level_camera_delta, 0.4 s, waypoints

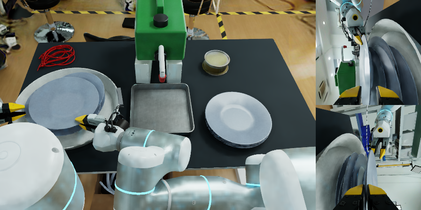R -263 746 533, -92 20 34, -15 -97 17, 3. L -461 730 563, 88 23 42, -22 97 -8, 24. Camera 845, 1 78 63, 100 -1 0

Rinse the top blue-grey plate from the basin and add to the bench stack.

R502499503500501501497 L516504506499500500501
